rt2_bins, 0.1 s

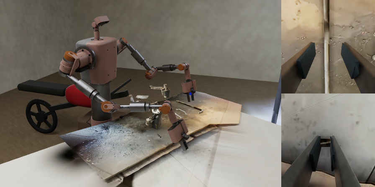R 737 -317 22, 42 -1 -91, -33 -93 -14, 15. L 653 378 67, 22 -13 -97, -50 -87 0, 42. Camera 941 -1679 865, -32 88 -34, 94 34 0

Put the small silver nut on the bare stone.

0 128 128 127 128 127 128 255 128 128 128 128 128 128 116
